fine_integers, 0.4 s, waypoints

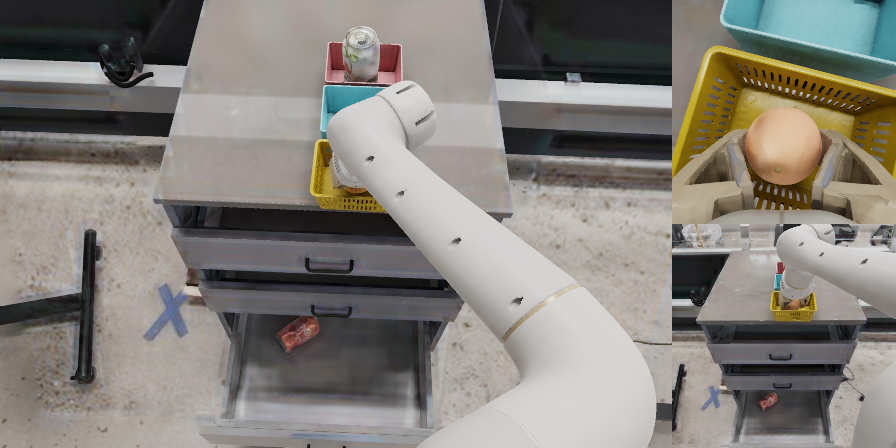R 669 -47 894, 39 9 -91, 21 -98 0, 52. Camera 144 -20 1627, 51 1 -86, 2 -100 0
66896,-4684,89378,-30109,-3163,-6351,5216

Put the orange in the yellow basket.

66891,-4893,88719,-30128,-3122,-6352,1186
